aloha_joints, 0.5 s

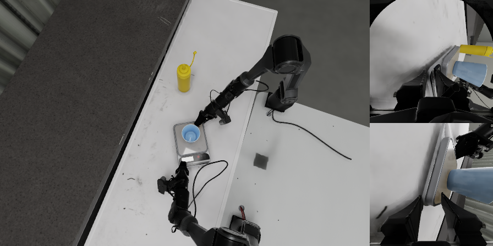R joints 18 112 -32 -51 -45 -74, 304 -62 29, 39 72 -57, 29 49 82, 41. L joints 4 110 -39 -83 53 55, 306 149 24, 21 -75 -62, 18 -60 78, 21. Camera 290 165 855, 9 -24 -97, -93 -36 0
[0.076, 1.921, -0.673, -1.446, 0.932, 0.967, 0.21, 0.312, 1.956, -0.553, -0.893, -0.793, -1.296, 0.41]

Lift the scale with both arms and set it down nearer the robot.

[0.074, 1.921, -0.674, -1.437, 0.920, 0.959, 0.33, 0.311, 1.958, -0.553, -0.893, -0.800, -1.313, 0.54]
